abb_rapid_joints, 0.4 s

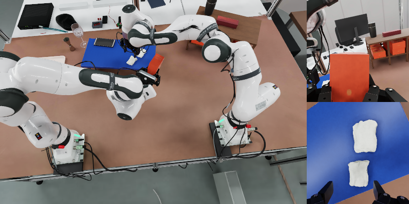R joints 27 51 37 -63 -29 113 99, 506 82 208, 5 11 -99, -59 -80 -11, 75. L joints -56 2 -25 -134 109 125 -125, 270 -54 335, 86 -46 -22, -50 -84 -21, 50. Camera -320 -10 1136, 43 -3 -90, -10 -99 -2
T_ROB_R: MoveAbsJ [27.5,50.8,37.1,-63.5,-28.6,113.0,98.9], vmax, fine, tool0;
T_ROB_R: g_MoveTo 75.4;
T_ROB_L: MoveAbsJ [-55.6,1.5,-25.4,-134.4,109.5,124.6,-124.9], vmax, fine, tool0;
T_ROB_L: g_MoveTo 49.7;

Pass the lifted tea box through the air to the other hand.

T_ROB_R: MoveAbsJ [-4.8,38.9,56.7,-82.8,-0.7,106.3,73.1], vmax, fine, tool0;
T_ROB_R: g_MoveTo 77.0;
T_ROB_L: MoveAbsJ [-56.3,3.4,-25.4,-133.9,107.5,123.5,-124.4], vmax, fine, tool0;
T_ROB_L: g_MoveTo 10.5;
